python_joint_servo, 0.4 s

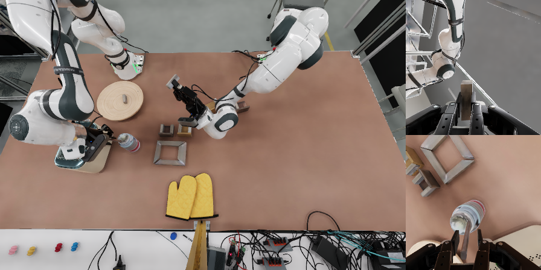R joints 21 21 -18 -101 16 109 -56, 581 -427 201, -20 14 -97, 78 -57 -25, 34. L joints -21 56 -25 -86 -110 72 48, 410 -95 406, -34 -58 74, 38 64 67, 17. Camera 828 28 931, -35 -1 -94, 0 100 -1
right.servo_j([0.363, 0.359, -0.314, -1.763, 0.281, 1.896, -0.984])
right.gripper.move(0.034)
left.servo_j([-0.374, 0.971, -0.437, -1.497, -1.926, 1.258, 0.838])
left.gripper.move(0.017)

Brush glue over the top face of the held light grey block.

right.servo_j([0.370, 0.344, -0.315, -1.795, 0.283, 1.925, -0.969])
left.gripper.move(0.000)
